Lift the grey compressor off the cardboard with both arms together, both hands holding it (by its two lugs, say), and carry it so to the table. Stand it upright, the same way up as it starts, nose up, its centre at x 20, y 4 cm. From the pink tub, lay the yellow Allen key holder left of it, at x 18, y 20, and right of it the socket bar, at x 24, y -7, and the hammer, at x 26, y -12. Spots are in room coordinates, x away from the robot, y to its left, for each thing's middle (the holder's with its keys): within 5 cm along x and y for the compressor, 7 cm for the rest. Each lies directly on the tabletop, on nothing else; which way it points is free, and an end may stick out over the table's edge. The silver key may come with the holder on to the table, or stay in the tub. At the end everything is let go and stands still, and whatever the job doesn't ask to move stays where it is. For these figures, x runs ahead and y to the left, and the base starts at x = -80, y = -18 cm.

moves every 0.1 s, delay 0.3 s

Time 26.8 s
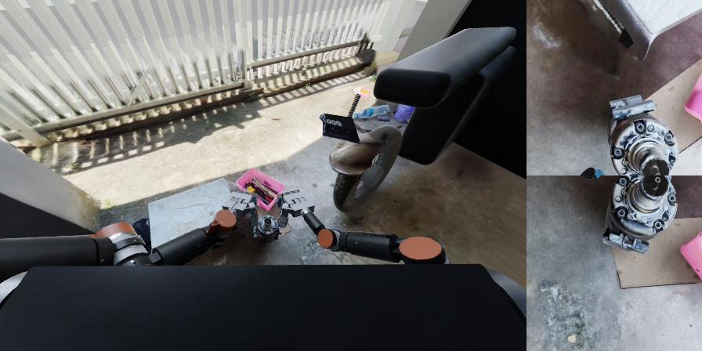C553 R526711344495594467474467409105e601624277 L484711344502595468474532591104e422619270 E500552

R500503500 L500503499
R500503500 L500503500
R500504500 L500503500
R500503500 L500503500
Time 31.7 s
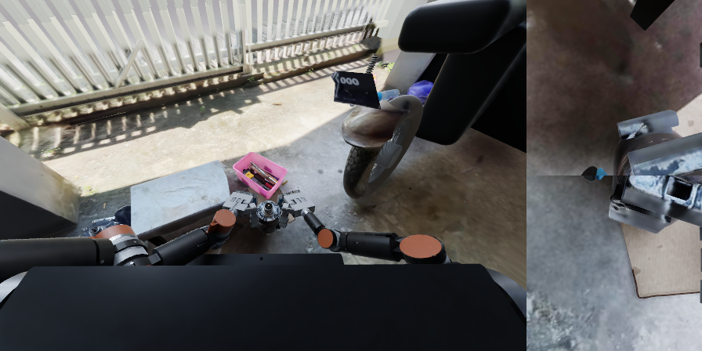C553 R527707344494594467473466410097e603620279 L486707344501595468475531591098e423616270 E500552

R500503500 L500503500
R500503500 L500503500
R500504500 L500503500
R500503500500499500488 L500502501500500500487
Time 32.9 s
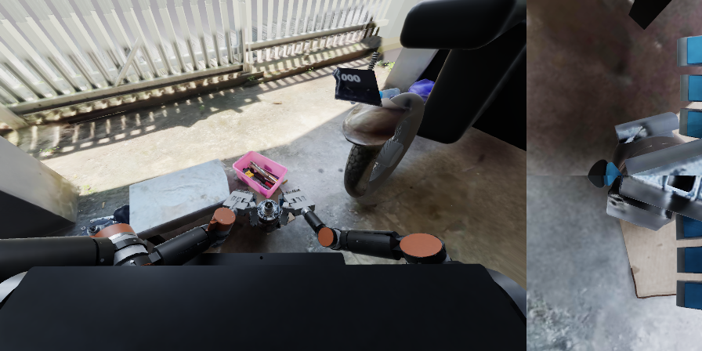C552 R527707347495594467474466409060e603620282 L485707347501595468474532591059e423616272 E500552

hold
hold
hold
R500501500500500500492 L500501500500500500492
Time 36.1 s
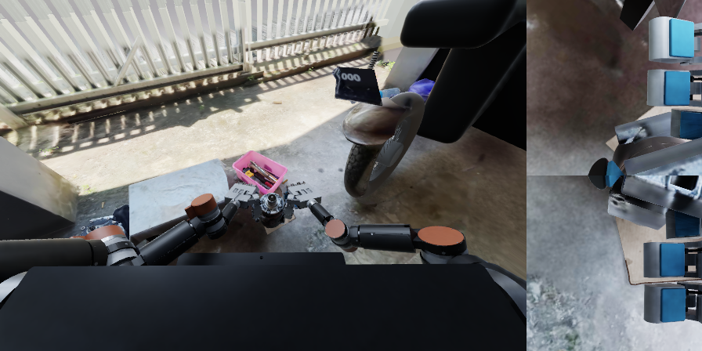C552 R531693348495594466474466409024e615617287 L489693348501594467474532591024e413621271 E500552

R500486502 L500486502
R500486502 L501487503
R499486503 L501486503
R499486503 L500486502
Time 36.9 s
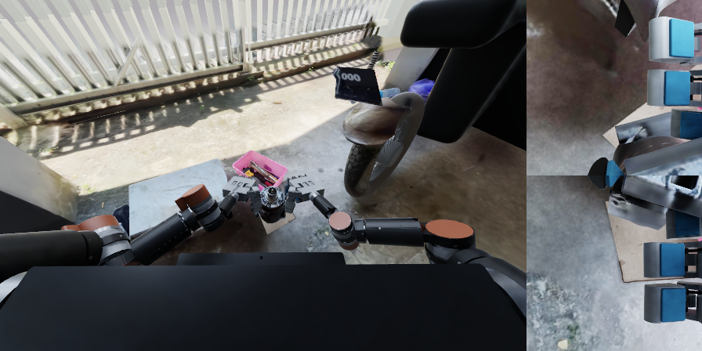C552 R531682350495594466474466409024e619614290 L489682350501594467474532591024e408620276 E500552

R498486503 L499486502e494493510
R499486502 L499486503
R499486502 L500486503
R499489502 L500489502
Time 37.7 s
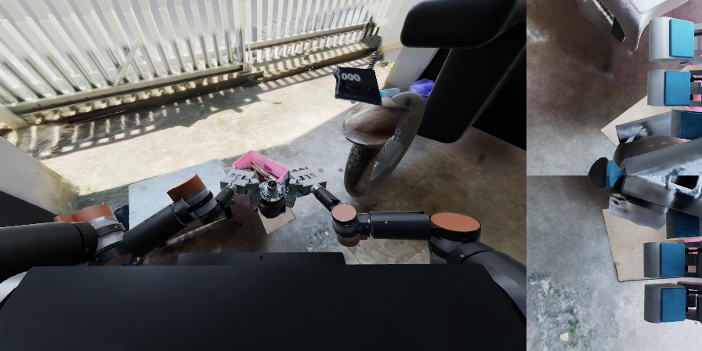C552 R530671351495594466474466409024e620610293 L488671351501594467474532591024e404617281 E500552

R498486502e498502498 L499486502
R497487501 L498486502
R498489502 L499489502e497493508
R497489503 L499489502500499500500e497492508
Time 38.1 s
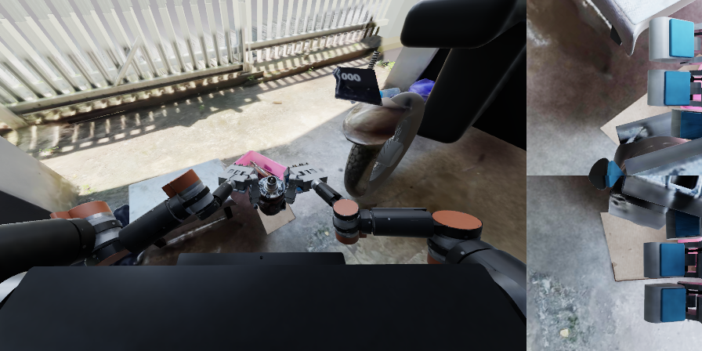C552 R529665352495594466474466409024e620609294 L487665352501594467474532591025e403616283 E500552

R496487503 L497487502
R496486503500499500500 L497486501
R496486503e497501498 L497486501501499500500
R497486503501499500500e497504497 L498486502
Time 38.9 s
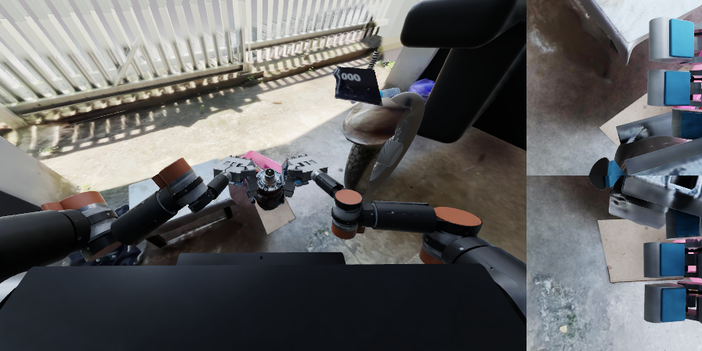C552 R527654354496594467475467409024e618607296 L485654353501595467472532591024e400612288 E500552

R496486503500499500500e495502499 L497487501500499500500
R496486503e494503497 L497487501500498499500
R495487502500499501500 L497486501e496491508
R495486503 L497486501501499500500e496490509
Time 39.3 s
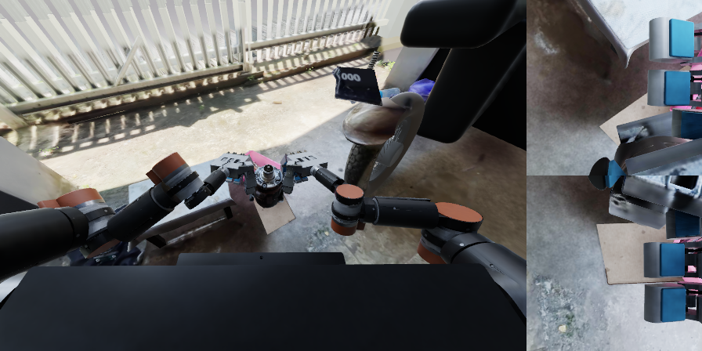C552 R526649355496594467477467409024e617605297 L483649353502594467471532590025e399610290 E500552

R496489502 L497489502
R497489502500499500500e495503498 L498490501500499500500
R496487503500498500500e494503497 L497487501
R495486502 L497486501500499499500
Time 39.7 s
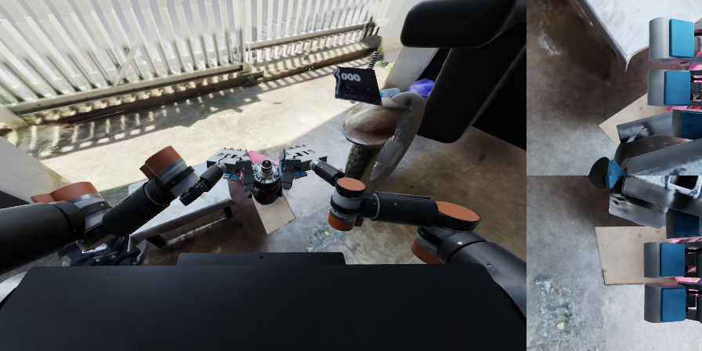C552 R524644356497594467478467408024e615604298 L482644353503595468469532590024e398608292 E500552

R497491502 L498491501
R498496501 L500497501
Re499504497
Re499504496
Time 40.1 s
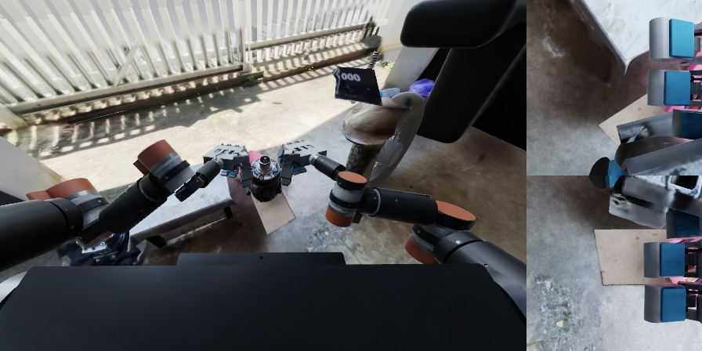C552 R522639357498594466480467408024e613604298 L480639353503594467468532589024e398606294 E500552

hold
hold
hold
B503502506
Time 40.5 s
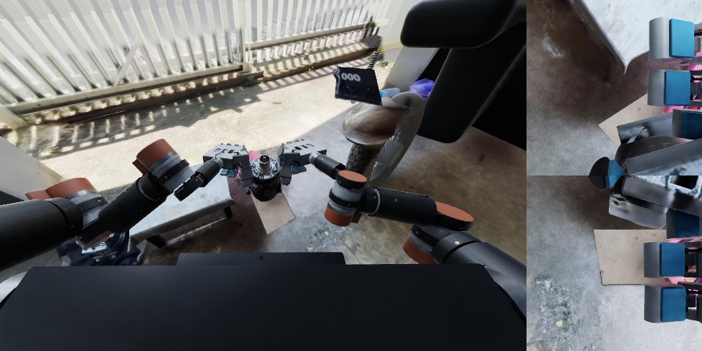C552 R522638357498594467480467408024e612605298 L480639354503594467468532589024e398606294 E500552

B505505511
B507508516
B508510518
B508511522
B509511523
B509511524
B509511524
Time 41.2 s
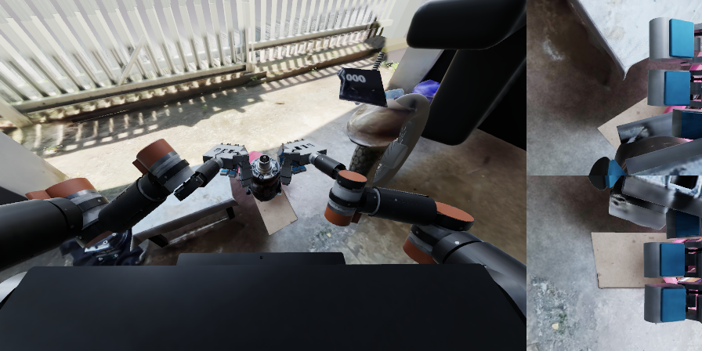C553 R524639354498594467480467408024e614605295 L481639351503594467468532589024e399606291 E500552

B509512524
B509512524
B509512524
B509511524
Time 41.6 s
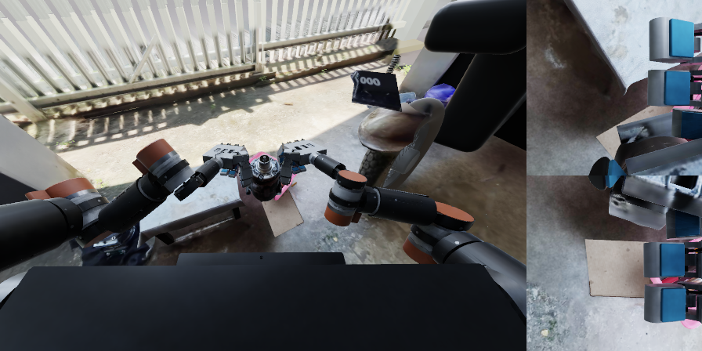C552 R521638357498594467480467408024e611605298 L479639353503594467468532589024e397606293 E500552

B509511524
B508511524
B508511524
B508511524
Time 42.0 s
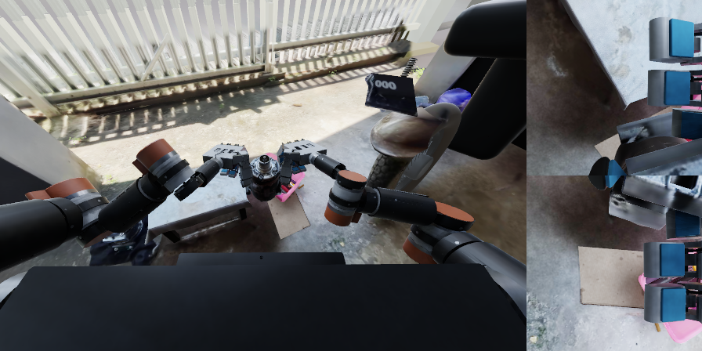C553 R522637356498594467480467408024e612604297 L479638353503594467468532589024e397605293 E500552

B509511524
B509511524
B509512524
B509512524
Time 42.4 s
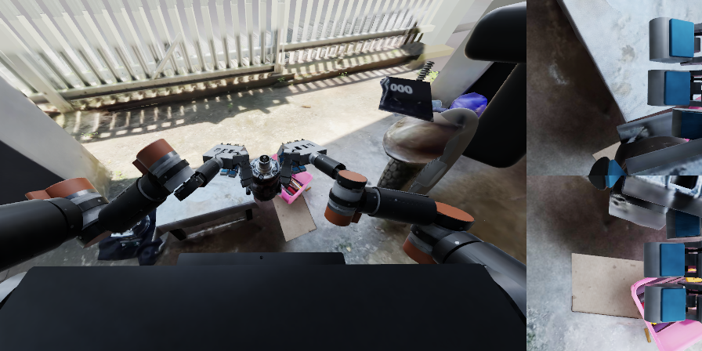C553 R523641355497594467479467408024e612608295 L481642352503594467468532589024e398609293 E500552

B509512523
B509511523
B509511524
B509511524
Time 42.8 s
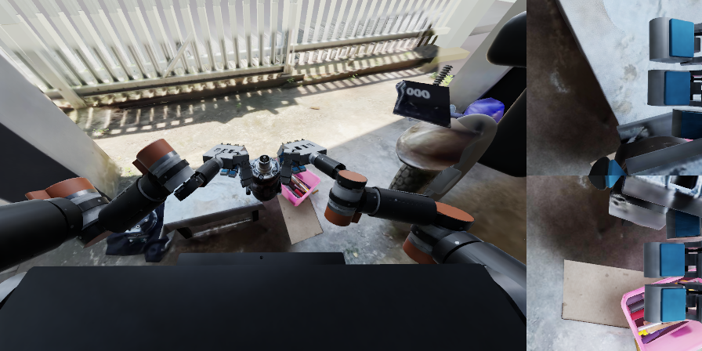C552 R520637362498594467479467408024e610603302 L478637359503594467468532589024e395604299 E500552

B509511524
B509511524
B509511524
B509511524
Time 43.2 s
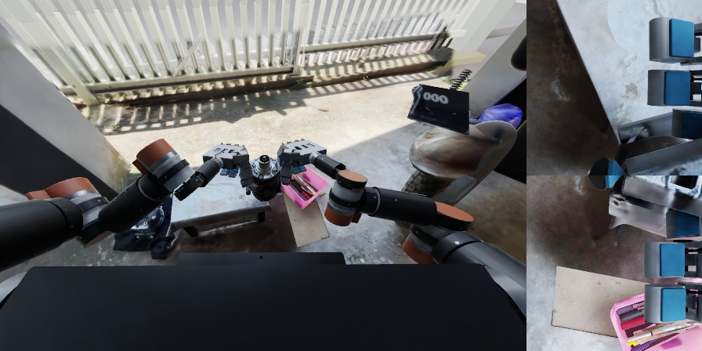C552 R522639353498594467479467408024e612605294 L480639350503594467468532589024e398606291 E500552

B509511524
B509511524
B509511524
B509511524
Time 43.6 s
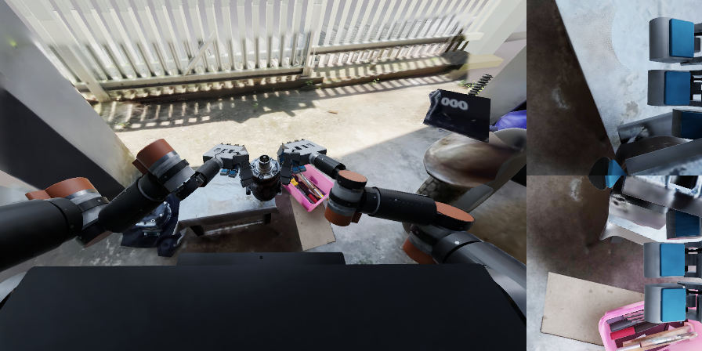C553 R525639355498594467480467408024e615606296 L482640351504594467467532589024e400607291 E500552

B509511524
B509511524
B509511524
B509511524
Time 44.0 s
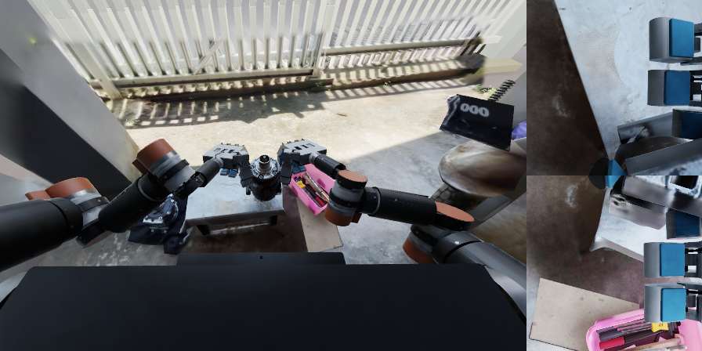C552 R520640355497594467477467408024e609607293 L478640352503594467470532590024e394607295 E500552

B509511524
B509511524
B509511524
B509511524
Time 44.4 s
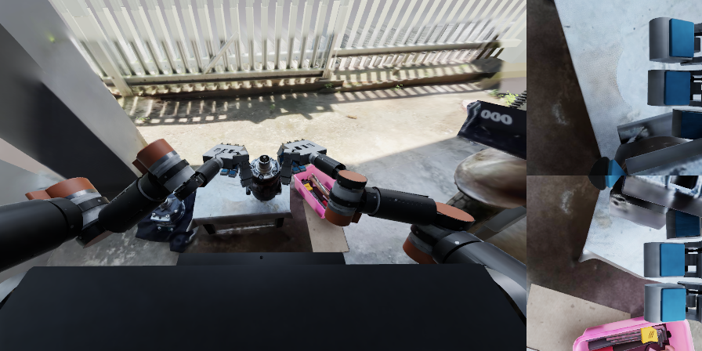C552 R521637354497594467478467408024e610603294 L478637352503594467469532590024e395604293 E500552

B509511524
B509511524
B509511524
B509511524
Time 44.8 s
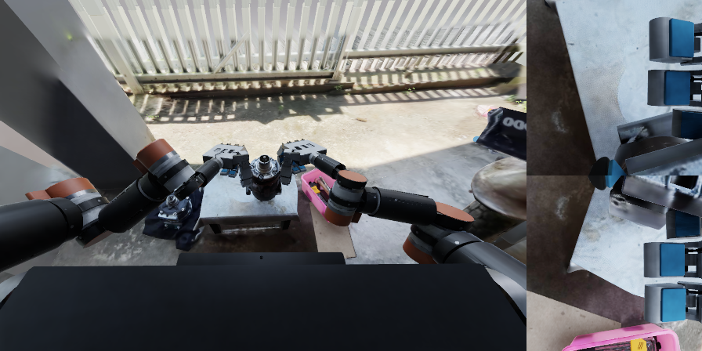C553 R520639355498594467479467408024e610606296 L478639352503594467468532589024e396606292 E500552

B509511524
B509511524
B509511524
B509511524
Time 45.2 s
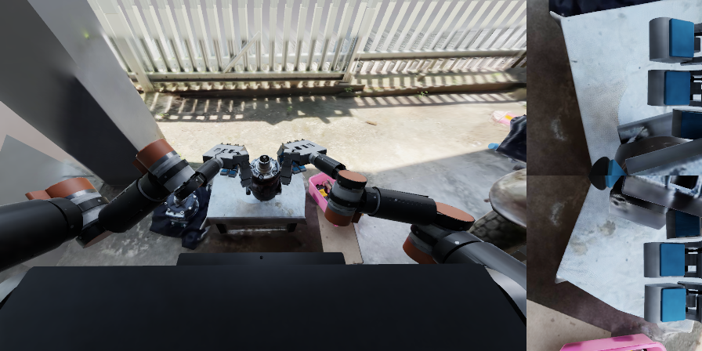C552 R518636354498594467479467408024e608603294 L476637351503594467468532589024e394604291 E500552

B509511524
B509511524
B509511524
B508508518
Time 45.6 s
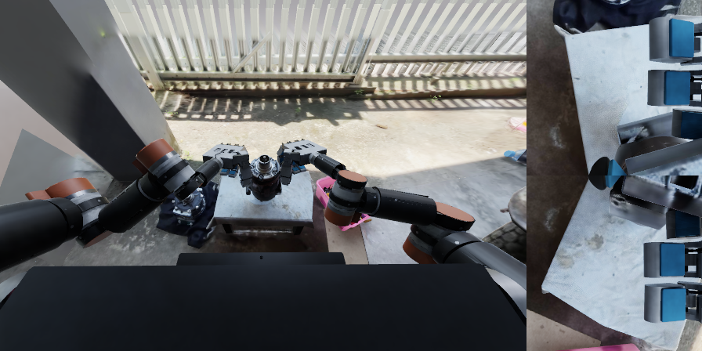C552 R522639356498594467479467408024e612606297 L479640353503594467468532589024e397607293 E500552

B506505512
B504502507
hold
hold
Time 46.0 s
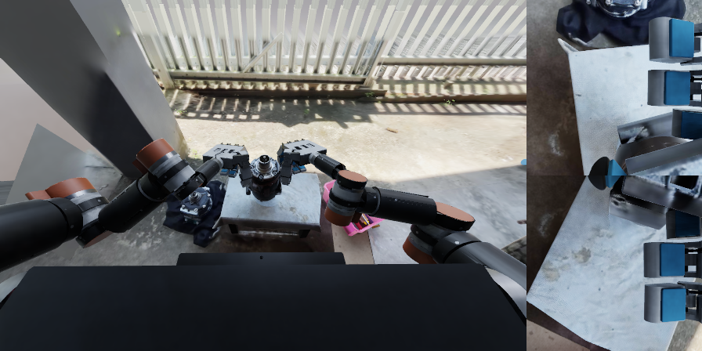C552 R521638356497594467478467408024e610605294 L478639353503594467469532590024e395606295 E500552

hold
hold
hold
R500504500 L500503500
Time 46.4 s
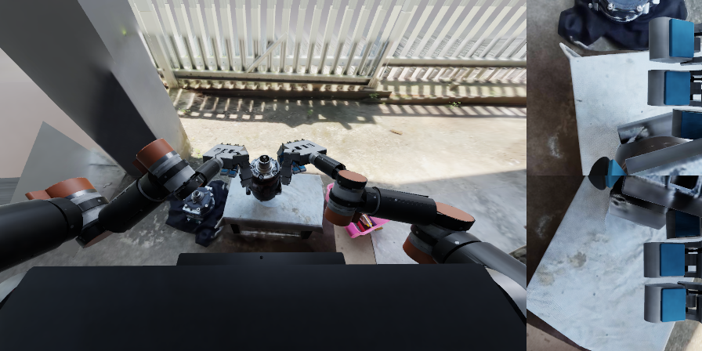C552 R521638355497594467478467408024e610605294 L479639353503594467470532590024e396606295 E500552

R500507500 L500506500
R500509500 L500509499
R500509500 L500509499
R501508499e498510492 L500508499
R501507500e498511492 L500508499
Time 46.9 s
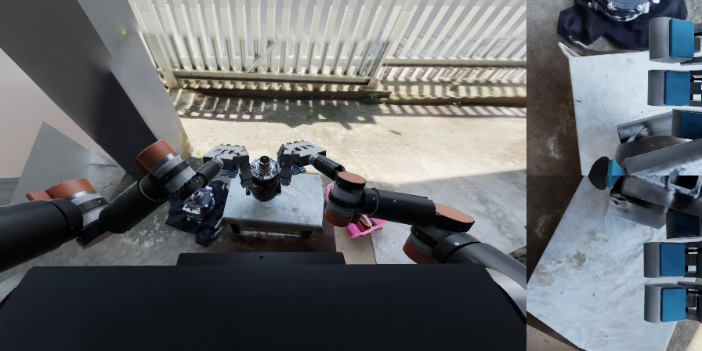C552 R521640355497594467478467408024e610606293 L479640353503595467470532590024e395607295 E500552

R500506500 L500506500
R500505500 L500505500
R500505500 L500506499
R500505499 L500506499
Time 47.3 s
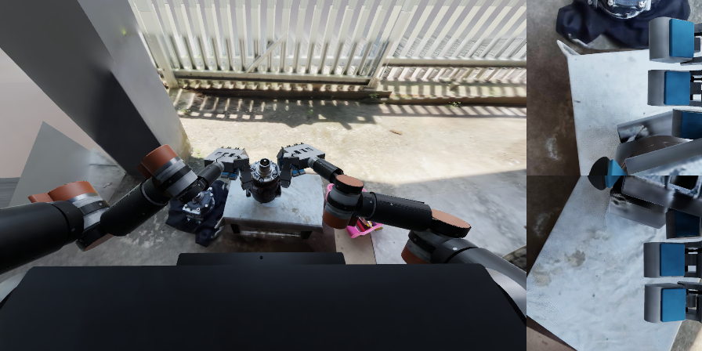C552 R521643355497594467478467408024e609609291 L479643353503594467470532590024e395608293 E500552

R500505499 L500505500e499498502
R500504500 L499504500e499497503
R500503500 L499503500
R500504500 L500504500
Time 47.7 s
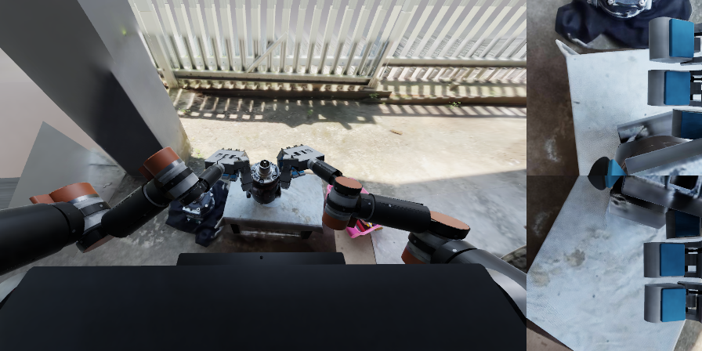C552 R521645355497594467477467408024e609610290 L479646353503594467470532590024e395609293 E500552

R500504500 L500504500
R500502500 L500502499
R500501499500499500515 L500502498500500501513
R500502498500499500515 L500502498500500501513
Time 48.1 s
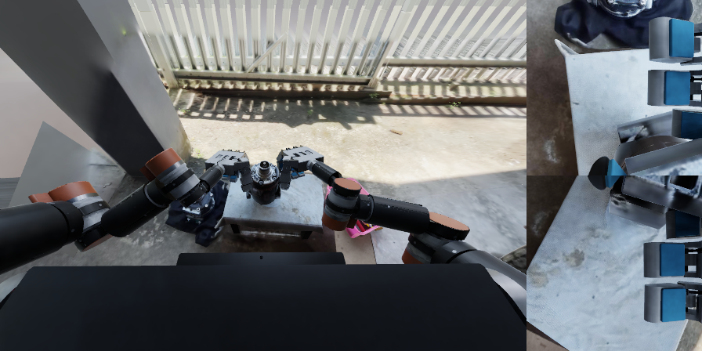C552 R521647355497594467478467408024e609610290 L479647353503594467470532590024e395608293 E500552

R501502498e499505496 L500501498
R500501498 L500501498
R500501498500500501518 L500501498500500500518
R500500498500500500517 L500501497500500500518
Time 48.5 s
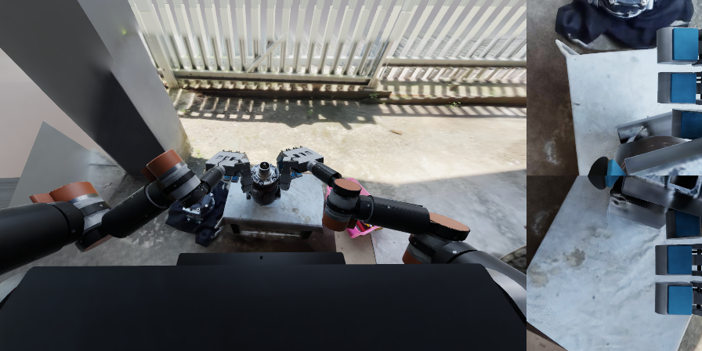C552 R521647355497594467478467408036e610611289 L479647353502595467470532590036e395608293 E500552

R500500497499500500505 L500501497500500500505
R500500497 L500501497
L500501498
R501501498500500499507 L500501498500500500507
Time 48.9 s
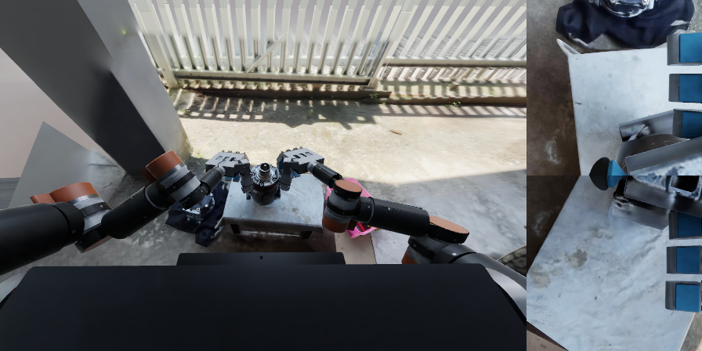C552 R521647354497594467478467408049e609612288 L479647352502595468469531590048e395609293 E500552

R501501498500500499507 L500502497500500500507
L500502498e498497503
L499502499e498496503
hold
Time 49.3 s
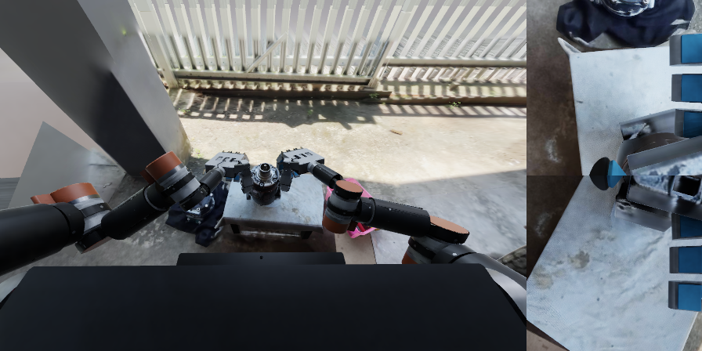C552 R521647353497594466478466408054e610612288 L479647351503595468470531590053e395609293 E500552

hold
hold
hold
R500501499500500500513 L500500499500500500513
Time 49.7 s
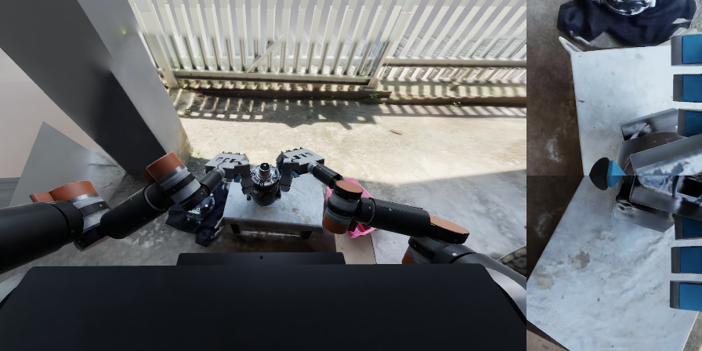C552 R521647353497594466479466408056e610612288 L480647351503595468470532590055e394608293 E500552

R500501499500500500513 L500500499500500500513
R500500498500500500530 L500500498500500500531
R500500498500500500527 L500500497500500500528
R506498499500500500529 L496498498500500500529
R511495499500501500520 L492496498500500500520
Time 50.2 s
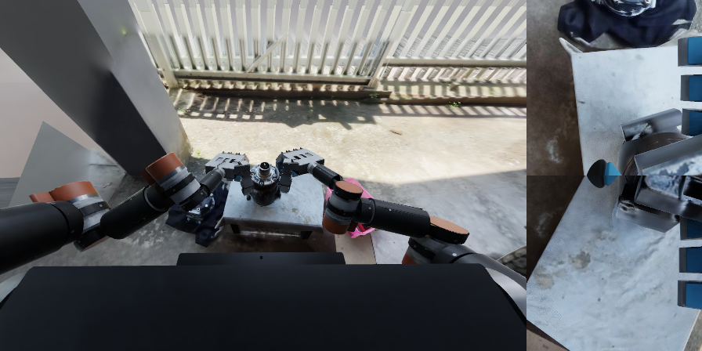C552 R521647353497594466479466408074e610612288 L479647350503595468470532590073e394608293 E500552

R509496500500501500508 L493496499500500500508
R509497500500500500496 L493496499
R511496501 L492496499
R511496501 L492496500
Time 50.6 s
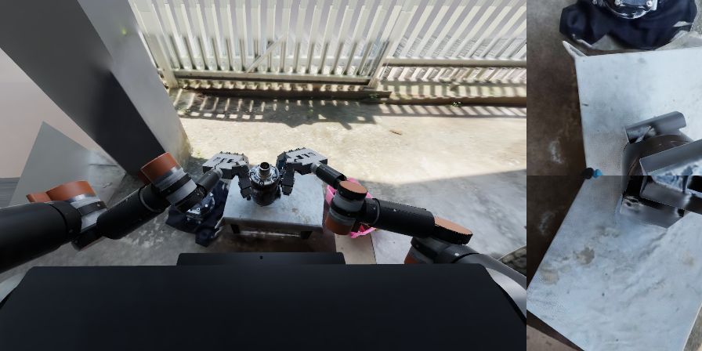C552 R524646352497594466478466408109e612612288 L478646349503595468470532590108e392608294 E500552

R509496501 L493496500
R508497501 L494496500e493493506
R508497501 L494497500e493492507
R507497501 L494497500
